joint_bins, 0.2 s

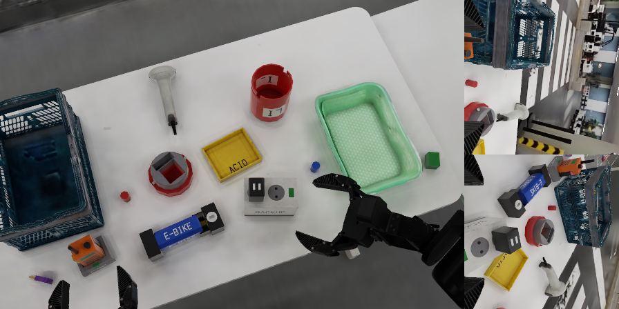R joints 42 -54 -6 -116 -24 -2 24, 336 -248 160, 61 63 -49, 75 -65 11, 102. L joints 47 15 -7 -132 15 2 6, 346 176 213, 96 -16 -24, -13 -98 16, 102. Camera 129 -21 1166, 34 -12 -93, -34 -94 0

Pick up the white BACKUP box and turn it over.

90 117 152 147 129 141 152 255 128 128 128 128 128 128 128 255
